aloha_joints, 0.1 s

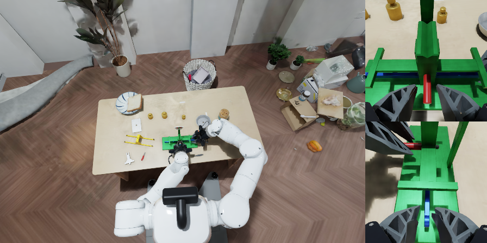R joints -4 -55 -39 -66 62 -10 45, 467 -105 37, -2 64 -77, 100 3 0, 21. L joints 84 -86 -44 -105 -49 40 69, 429 -8 60, 71 2 -70, 2 -100 0, 25. Camera 1 -6 1289, 44 -2 -90, -5 -100 0
[1.470, -1.497, -0.773, -1.832, -0.847, 0.700, 1.207, 0.32, -0.071, -0.952, -0.675, -1.155, 1.082, -0.182, 0.788, 0.27]

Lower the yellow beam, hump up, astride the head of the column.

[1.519, -1.499, -0.772, -1.942, -0.859, 0.756, 1.282, 0.35, -0.012, -0.884, -0.682, -1.208, 1.077, -0.169, 0.820, 0.28]
